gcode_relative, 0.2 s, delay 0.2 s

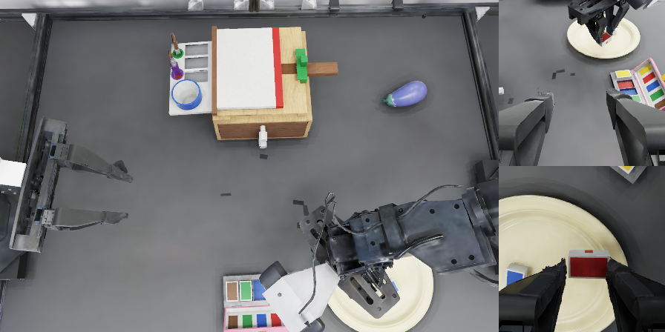R -80 -115 62, -8 -1 -100, 81 59 -7, 29. L -3 167 215, -8 -95 -31, -100 9 -1, 40. Camera -116 8 679, 30 1 -95, -1 -100 -1

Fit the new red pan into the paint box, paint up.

T1 G91 G1 X-6.9 Y20.0 Z-1.3 A-0.6 B-1.5 C-7.4 S23.9
T2 G91 G1 X0.0 Y0.0 Z0.0 A0.0 B0.0 C0.0 S39.9
